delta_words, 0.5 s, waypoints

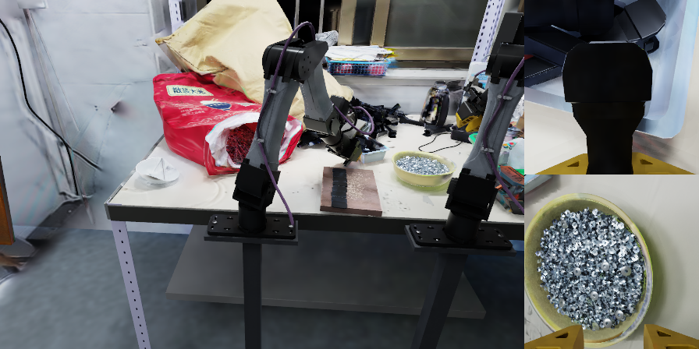R 571 358 964, -40 88 26, 91 40 6, 24. L 290 489 1048, 59 65 48, 62 0 -78, 14. Camera 521, 0 47 88, 100 0 0

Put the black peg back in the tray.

R right 0 open 1 L right 2 up 23 away 2 tipnear 4 cw 5 tipleft 8 close 5
